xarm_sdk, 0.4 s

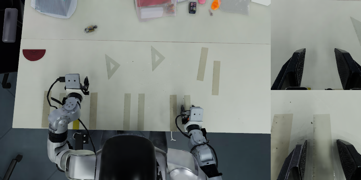R 170 -247 10, 78 -3 -63, -4 -100 0, 41. L 294 201 69, 77 -2 -63, -2 -100 0, 41. Camera 135 -2 857, 14 -2 -99, -2 -100 2
right.set_servo_cartesian([170.3, -247.3, 10.0, -179.7, -51.1, -2.4])
right.set_gripper_position(418)
left.set_servo_cartesian([293.5, 201.0, 68.6, 179.7, -50.7, -0.8])
left.set_gripper_position(419)

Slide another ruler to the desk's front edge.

right.set_servo_cartesian([199.7, -260.6, 28.9, -179.6, -50.0, -4.3])
right.set_gripper_position(486)
left.set_servo_cartesian([293.6, 201.0, 68.7, 179.7, -50.7, -0.8])
left.set_gripper_position(425)
